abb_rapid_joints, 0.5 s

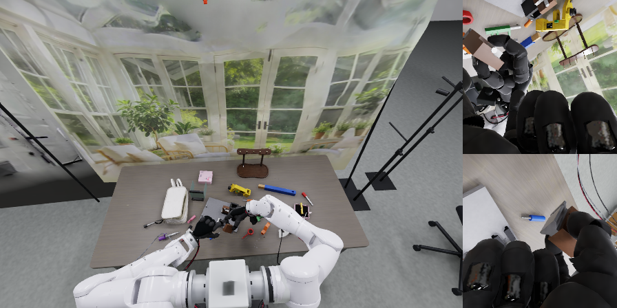R joints -51 -45 28 -98 0 -8 43, 324 -16 144, -74 47 -49, -68 -54 50, 20, tips -15 -133 206, -4 -156 196, -10 -118 108, 4 -116 107, 15 -113 96. L joints 90 -21 -38 -129 69 15 17, 309 50 206, 19 -57 -80, 72 -48 51, 57, tips -36 124 201, -17 184 195, -8 128 111, 4 125 96, 20 119 86. Camera -103 -8 1268, 65 -3 -76, -5 -100 -1
T_ROB_R: MoveAbsJ [-51.0,-45.5,27.6,-97.7,-0.1,-8.0,43.2], vmax, fine, tool0;
T_ROB_R: g_MoveTo 20.1;
T_ROB_R: Set_thumb [-14.8,-133.5,205.6];
T_ROB_R: Set_index [-4.1,-156.3,196.3];
T_ROB_R: Set_middle [-9.7,-117.6,108.1];
T_ROB_R: Set_ring [4.2,-115.5,106.5];
T_ROB_R: Set_little [15.1,-112.7,96.5];
T_ROB_L: MoveAbsJ [89.7,-21.4,-38.4,-129.1,68.9,14.7,17.4], vmax, fine, tool0;
T_ROB_L: g_MoveTo 56.6;
T_ROB_L: Set_thumb [-35.6,124.2,200.9];
T_ROB_L: Set_index [-16.7,183.7,194.5];
T_ROB_L: Set_middle [-8.0,128.5,111.1];
T_ROB_L: Set_ring [4.3,124.9,96.3];
T_ROB_L: Set_little [20.3,118.7,86.2];

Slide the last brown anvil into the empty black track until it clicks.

T_ROB_R: MoveAbsJ [-51.0,-45.5,27.6,-97.7,-0.1,-8.1,43.2], vmax, fine, tool0;
T_ROB_R: g_MoveTo 0.0;
T_ROB_R: Set_thumb [-14.8,-133.9,205.4];
T_ROB_R: Set_little [15.1,-112.8,96.4];
T_ROB_L: MoveAbsJ [88.8,-26.8,-36.5,-126.0,72.6,14.7,15.0], vmax, fine, tool0;
T_ROB_L: g_MoveTo 57.4;
